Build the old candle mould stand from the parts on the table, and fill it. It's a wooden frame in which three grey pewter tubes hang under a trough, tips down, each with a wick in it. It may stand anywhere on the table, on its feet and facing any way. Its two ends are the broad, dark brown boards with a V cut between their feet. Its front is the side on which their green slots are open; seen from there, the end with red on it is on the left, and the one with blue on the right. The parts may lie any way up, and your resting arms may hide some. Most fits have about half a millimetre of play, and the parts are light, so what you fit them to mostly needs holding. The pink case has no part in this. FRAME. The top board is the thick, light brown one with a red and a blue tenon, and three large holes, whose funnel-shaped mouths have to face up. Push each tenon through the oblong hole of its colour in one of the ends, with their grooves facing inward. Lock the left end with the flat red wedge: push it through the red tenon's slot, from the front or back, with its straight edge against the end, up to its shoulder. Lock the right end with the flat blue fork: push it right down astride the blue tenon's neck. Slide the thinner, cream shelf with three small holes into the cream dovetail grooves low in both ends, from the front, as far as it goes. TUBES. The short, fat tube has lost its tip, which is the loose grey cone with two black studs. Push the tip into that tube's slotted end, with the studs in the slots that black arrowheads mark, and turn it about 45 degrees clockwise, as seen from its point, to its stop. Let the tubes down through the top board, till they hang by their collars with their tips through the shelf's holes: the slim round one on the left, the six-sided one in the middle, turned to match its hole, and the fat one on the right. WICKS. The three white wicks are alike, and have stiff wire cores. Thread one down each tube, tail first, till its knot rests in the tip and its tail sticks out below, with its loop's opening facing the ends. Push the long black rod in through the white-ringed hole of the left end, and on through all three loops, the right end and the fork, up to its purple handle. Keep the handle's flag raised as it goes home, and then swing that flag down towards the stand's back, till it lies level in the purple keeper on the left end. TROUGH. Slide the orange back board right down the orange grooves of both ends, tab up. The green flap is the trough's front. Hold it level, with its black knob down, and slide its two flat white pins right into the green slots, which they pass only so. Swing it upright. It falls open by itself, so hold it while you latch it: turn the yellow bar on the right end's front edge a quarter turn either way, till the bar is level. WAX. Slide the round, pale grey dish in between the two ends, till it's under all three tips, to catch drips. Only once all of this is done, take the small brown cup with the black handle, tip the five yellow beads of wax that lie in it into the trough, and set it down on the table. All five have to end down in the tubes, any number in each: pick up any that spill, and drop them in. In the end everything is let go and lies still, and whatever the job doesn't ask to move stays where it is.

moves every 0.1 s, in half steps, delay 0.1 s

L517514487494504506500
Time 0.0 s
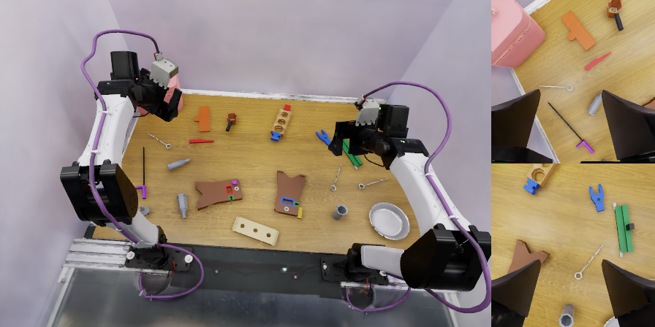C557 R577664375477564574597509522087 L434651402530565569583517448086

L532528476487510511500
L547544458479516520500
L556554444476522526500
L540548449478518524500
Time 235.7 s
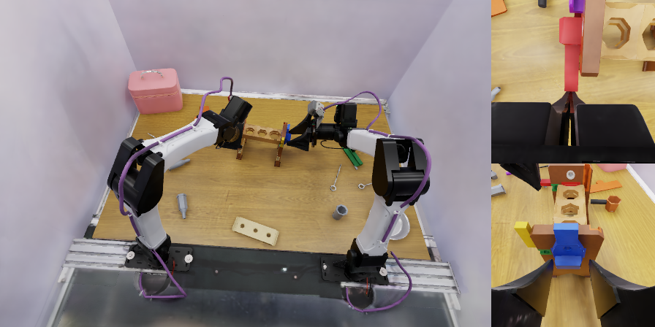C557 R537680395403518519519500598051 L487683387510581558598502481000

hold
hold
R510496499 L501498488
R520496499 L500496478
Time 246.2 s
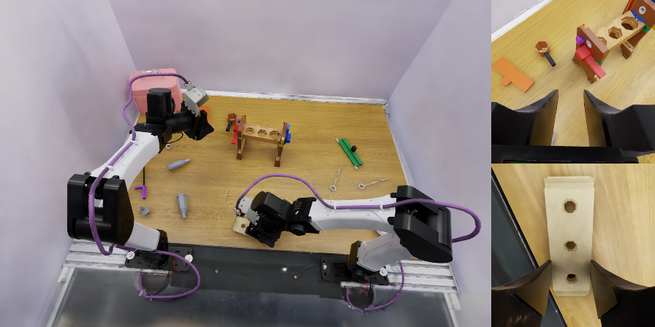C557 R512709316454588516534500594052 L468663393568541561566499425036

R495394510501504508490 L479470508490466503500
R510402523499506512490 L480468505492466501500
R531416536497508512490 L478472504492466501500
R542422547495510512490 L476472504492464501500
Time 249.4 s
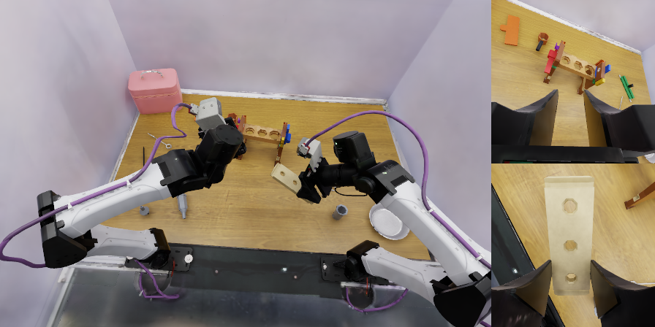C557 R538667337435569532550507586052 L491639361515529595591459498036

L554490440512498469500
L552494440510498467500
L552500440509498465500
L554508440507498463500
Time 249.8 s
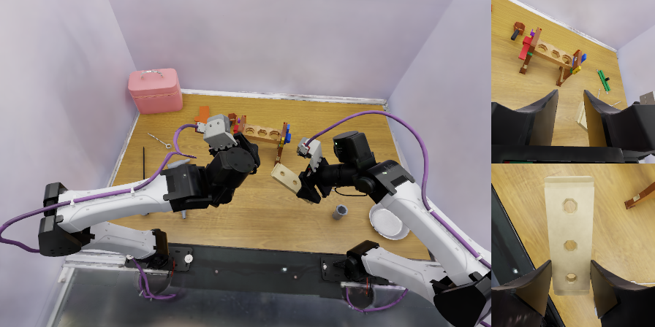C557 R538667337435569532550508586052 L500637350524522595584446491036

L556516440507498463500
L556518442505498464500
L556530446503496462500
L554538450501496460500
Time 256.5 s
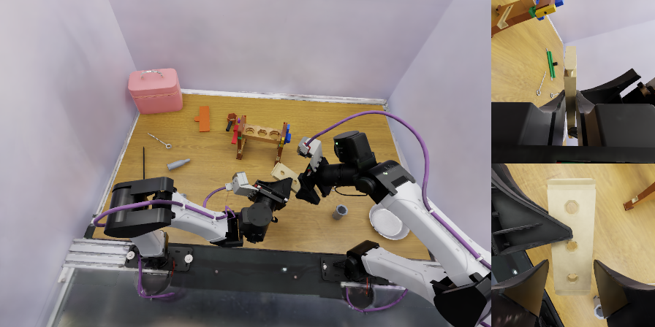C557 R538666337434567533550507586065 L528664342537503593529405492012

R504506500
R504508500
R504508502
R504508502
R504508502
R504508500
R504508502
R504508502
R504506502
R502504500
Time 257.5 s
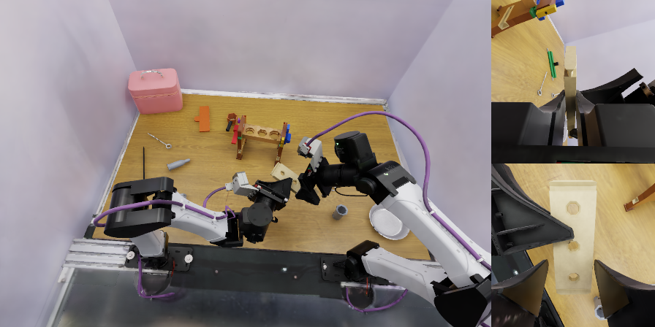C557 R538666337434567533550507586065 L528665342537503593530405492012

hold
hold
hold
hold
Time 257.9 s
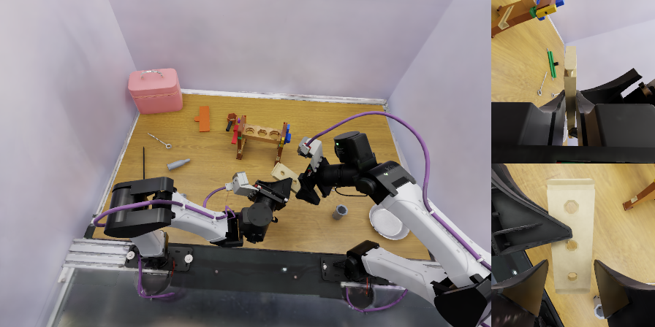C557 R538666337434568533551507586065 L528665342537503593530405492012

R515486491
R533470484
R530448502500494496500
R518424525502486496500
R500428526504482500500
R485452537502478498500 L501506510500494496490
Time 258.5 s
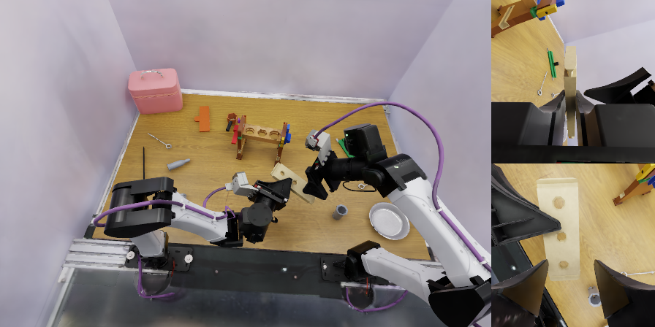C557 R542659341437569535553505585065 L528665342537503593529405492012

R479476542498478496500 L499514520497488492490
R472464556502478496500 L500522530497484490490
R465460573504478500500 L499536540497478486490
R465466575504478500500 L498540548499472482490
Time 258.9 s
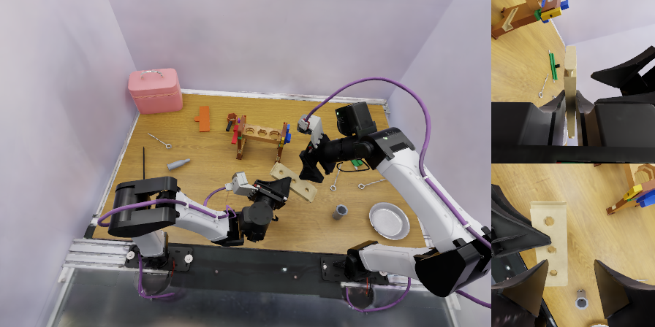C557 R539657350437572529548506588065 L528667344534504594529404494012

R467472573504478500500 L494536553498468476490
R467476573504478500505 L490532555500464472490
R467480573504478500505 L484528555502464468490
R467480571504480500500 L480532556501462466490
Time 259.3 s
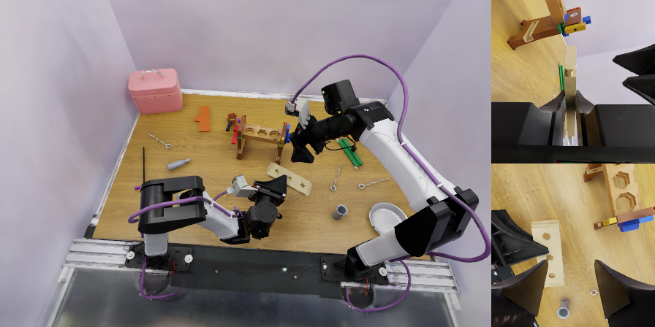C557 R534656364438574525541504591068 L527677351522504597526403499012

R467486571504480500500 L472540556501462466490
R467492569502480500500 L468544557503460466490
R470494560502480500500 L468542551504462468490
R470502558500478500500 L466542557504466470490
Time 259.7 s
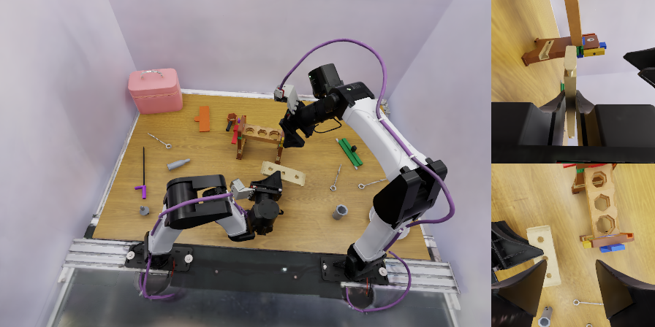C557 R530657376438575523537502593070 L523684359508503600517401502012

R470508556500478500500 L465536565504468472490
R472506550500480500500 L469530564504472474490
R471520546500480500500 L481520544505480482490
R473530542500480500500 L493510519503490488490
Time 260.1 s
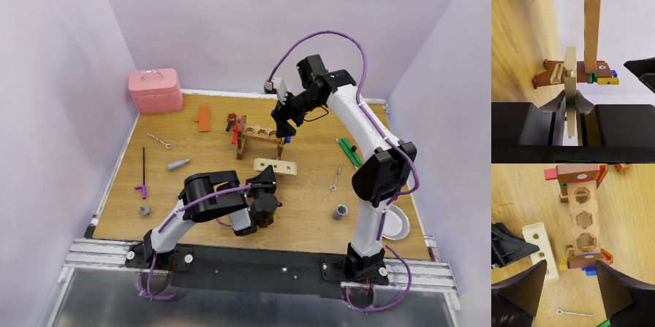C557 R525661390439577519530501595070 L517692370492502600506400503012

R473534540500480500500 L502502502503494492490
R478536528498482502500 L504500498504496494490
R483532513498484504500 L504500498502496494490
R488522497500486504500 L504504498
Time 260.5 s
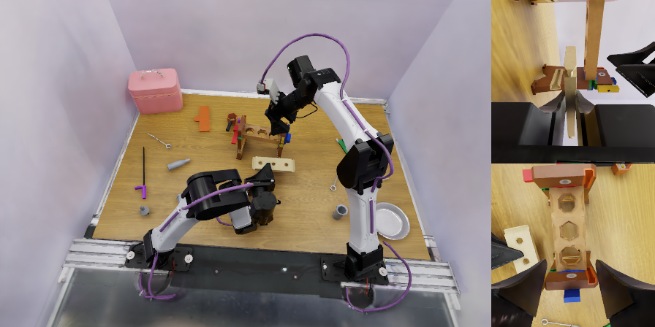C557 R522669398440579515526501597070 L517692371490501600501400501012

R487512493502488506500 L504506498
R481516493503490508500 L502508498
R480508497503492508500 L500510500
R478498500507492510500 L500506500
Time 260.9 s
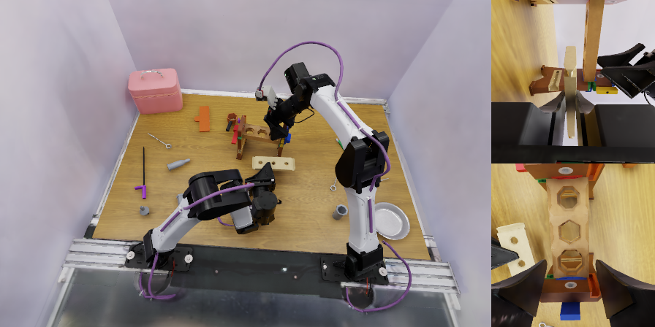C557 R522675398441580512524503597070 L517692371488501599500400501012

R476488500507492510500
R474494496505492508500
R473490494505494508500
R471494494503494508500
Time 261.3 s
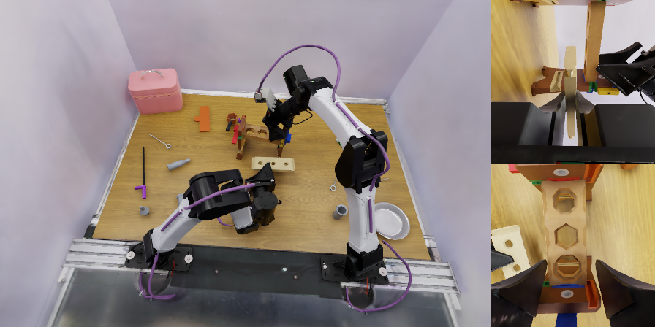C557 R521678400440579513523501597070 L516692371488501599500400501012

R475496492500494506500
R479488493502494506500
R483488493500496506500
R485488493500496506500
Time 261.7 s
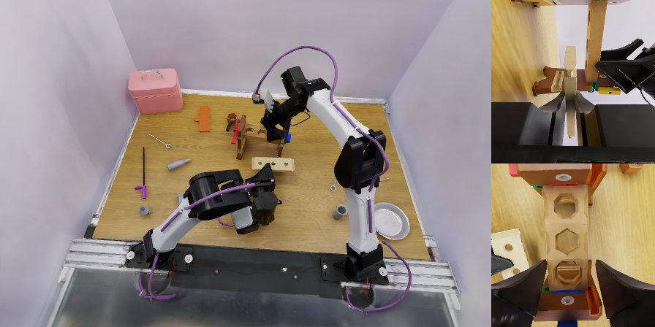C557 R519679400440579514522500597070 L516693371488501599501400501012

R485488491500496506500
R485490491498496506500
R487490491498496506500
R489490491498496506500
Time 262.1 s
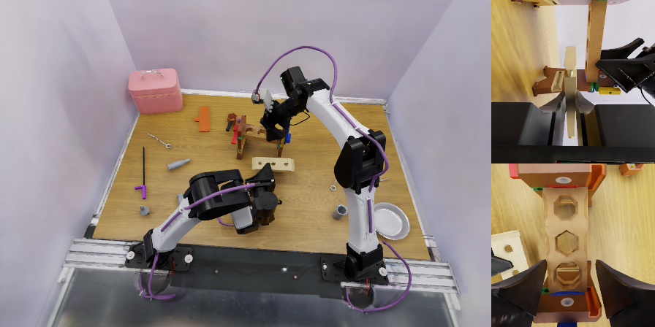C557 R518679400439578514522500598070 L516693371488501599501400501012

R494490494
R496492496
R498494498
R500494498
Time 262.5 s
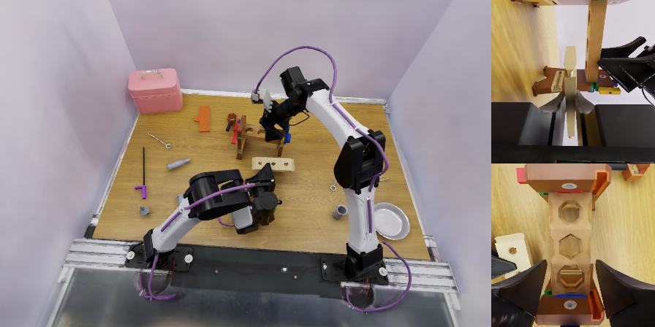C557 R517678399437577512521501598070 L516693371488501599501400501012

R502494500
R502496500
R502496500
R502496500
R502496500
R502496500
R502496500
R502496500
R502496500
R502496500
R502496500
R502496500
R502496500
R500496500
R496500502
R490504503502502498500
R484512505
R479520508
R481522509
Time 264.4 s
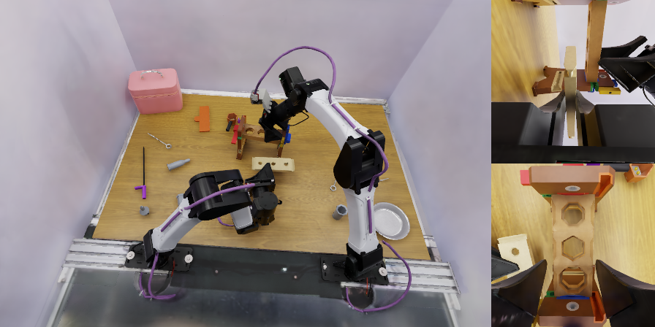C557 R516678398437577511520502598070 L516693371488501599501400501012

R483526515
R487532517
R489538517
R489542517
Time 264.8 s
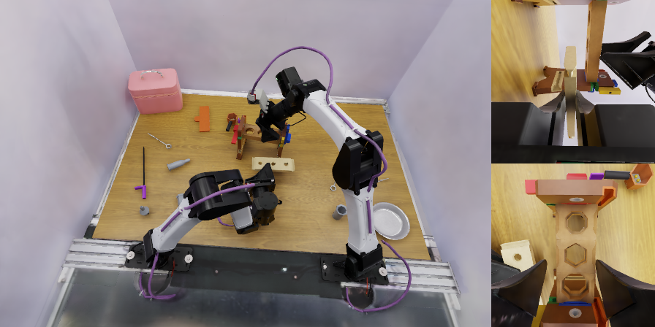C557 R514678398436576512520501598070 L516693371488501599501400501012

R487546515
R491550513498504496500
R493552513498504494500
R497552512496504494500
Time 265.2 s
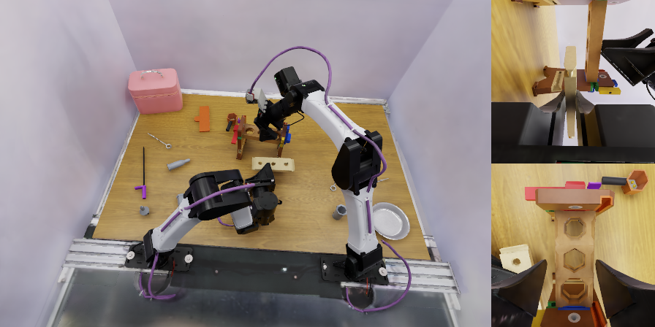C557 R512678399435575513520500598070 L516693371488501599501400501012

R497546512498504494500
R497546510498504494500
R499546510496504494500
R499548510496504494500
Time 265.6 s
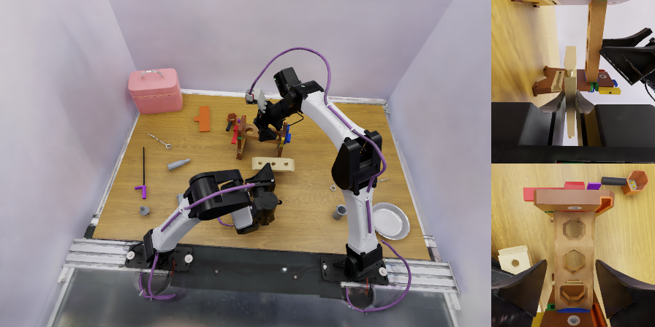C557 R512678399435575514520499598070 L516693371488501599501400501012

R501542508496502494500
R500534506496502494460
R500520502498500496460
R500504502500500498460
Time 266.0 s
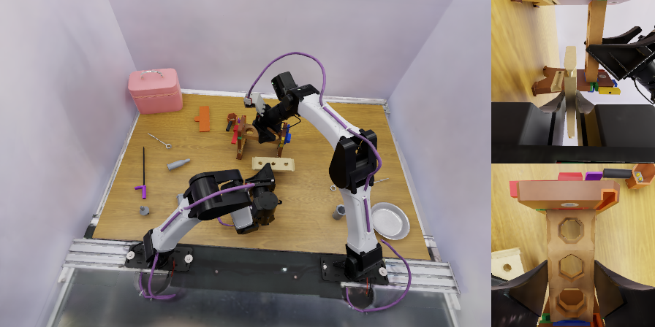C557 R512684400437577513521501598056 L516693371488501599501400501012

R502500500500500500460
R502500500500500500460
R502500500500500500460
hold
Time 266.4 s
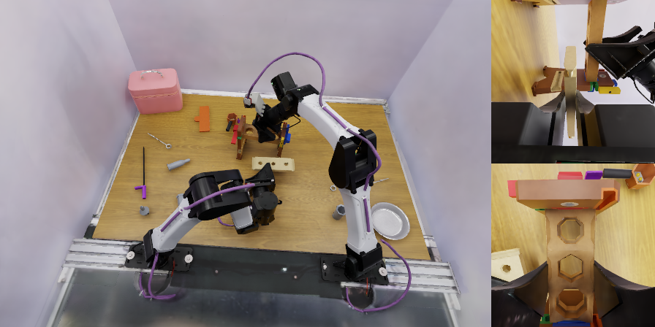C557 R511684400437577513521501598054 L516692371488501599501400501012

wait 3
R502492500
R500486498
R502478500
R502470500
R514464497500496500490
R526460496502490502490
R536454493502486502490
R539450489504480504490
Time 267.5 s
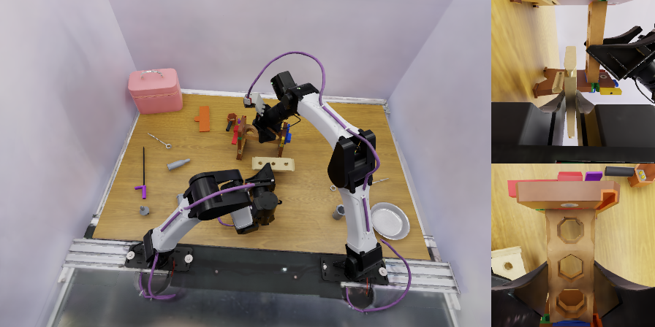C557 R512683399438578511520502598054 L516692371488501599501400501012

R541446489502480506490
R533446490505480508490
R523444490505482510490
R509446489505484512490
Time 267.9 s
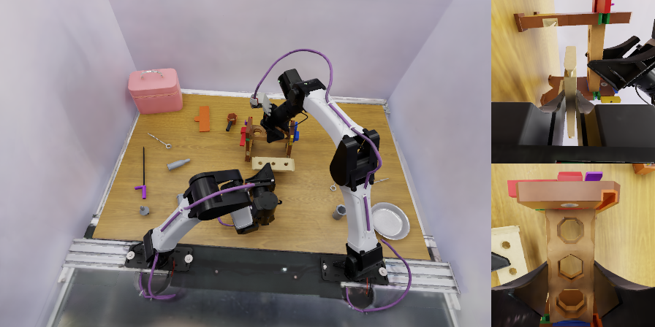C557 R519683399441580507515502599054 L516692371488501599501400501012

R501446490505484514490
R501444492505484516490
R504440494507484518490
R508440493507486518490
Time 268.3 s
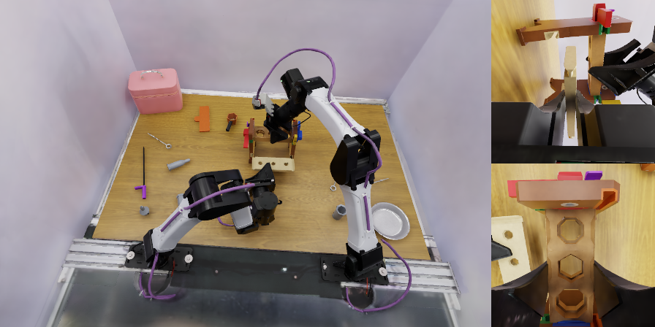C557 R521682398441581503510503599054 L516692371488501599501400501012

R506442494507488516490
R500442494507490516490
R494440494507490516490
R490440497507492518490
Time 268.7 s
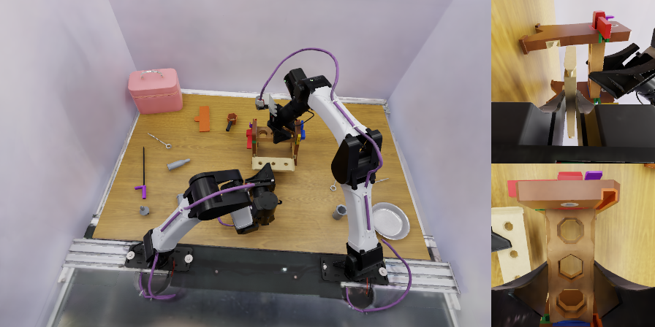C557 R524682397442581501507503600054 L516692371488501599501400501012

R488442499507492518490
R488446499505494518490
R490452499505494516490
R492466497503496512490
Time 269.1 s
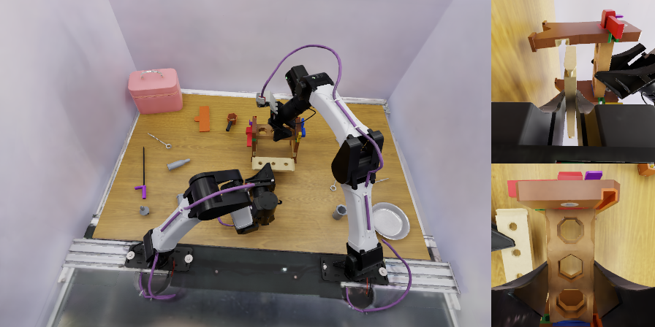C557 R523678398439579502505501600054 L516692371488501599501400501012

R496484494501498508490
R498492494
R498492496
R500494498
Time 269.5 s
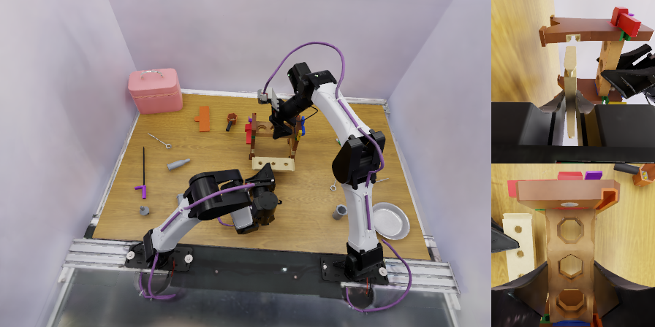C557 R522675397435576501504501600054 L516692371488501599501400501012

R502496498
R502494500
R500490502
R500484504
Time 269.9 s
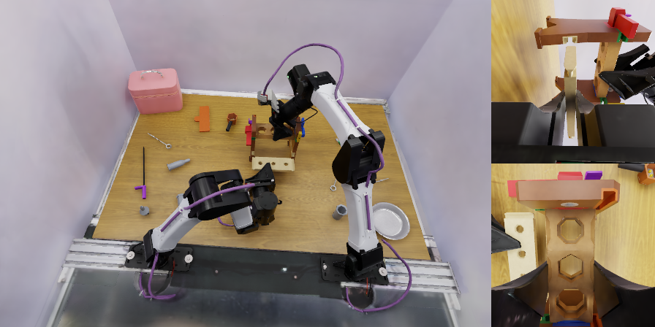C557 R522677396436577500503503600054 L516692371488501599501400501012

R500486504
R500490504
hold
R500506502
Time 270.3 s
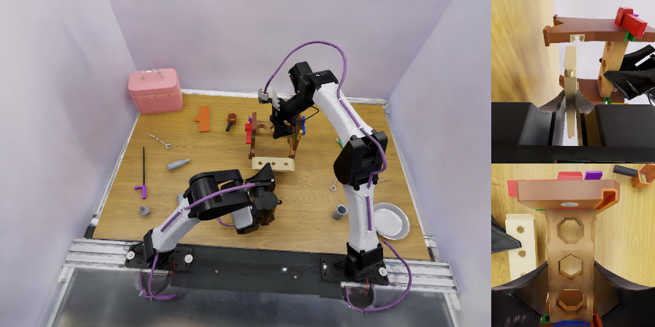C557 R522674397435576502503500600054 L516692371488501599501400501012

R500508502
R500508502
R500508502
R500508502
R500508502
R500508502
R500508502 L501498508
R500508502 L499494516
R500506502 L501492520502500502490
R500506502 L502492522
R500506502 L500492526
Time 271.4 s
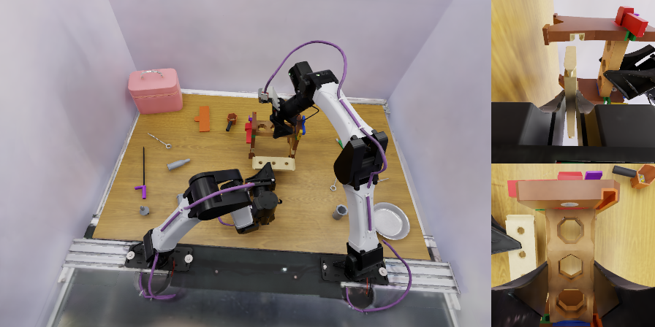C557 R522674397435576502504500600054 L517692372488501599499400501012

R500506502 L500496526500502506490
R500506502 L500498524501502508490
R500506502 L501500518501502508490
R500506502 L503500514500502506490
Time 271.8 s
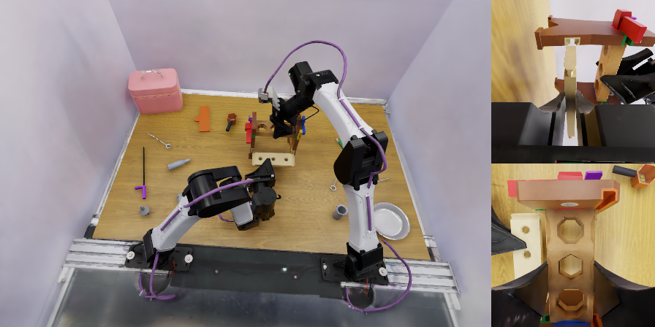C557 R522674397435576502504500600054 L517690375488500599499400500012

R500504502 L503504510498502506490
L503506508498502506490
L501506508498500506490
R500496500 L501506508498500506490
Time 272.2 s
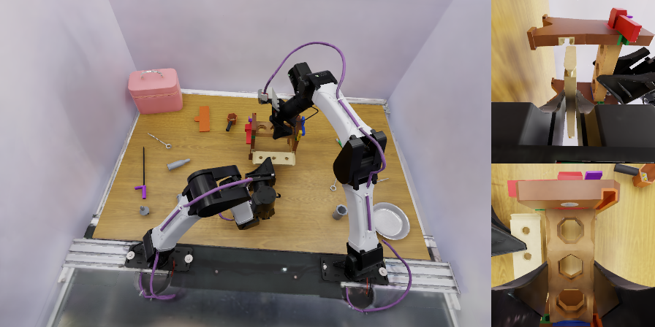C557 R522675397435576502504501600054 L517690376489500599499400500012

L498506506498500506490
L500508504499500508490
L500508500498500506490
L500508500
